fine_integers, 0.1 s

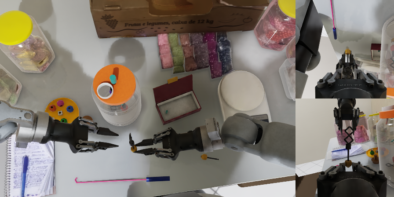R 246 60 115, 7 97 -23, 97 -12 -20, 17. L 267 115 183, -20 -85 -49, 97 -10 -22, 30. Camera 100 53 980, 32 -6 -95, -17 -99 0
24623,5990,11533,-15365,-11574,-9966,1665,26689,11500,18305,16383,16718,-11653,3046

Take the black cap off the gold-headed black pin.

24533,5889,11346,-15399,-11593,-9936,180,26713,10963,18127,16297,16564,-11750,3024
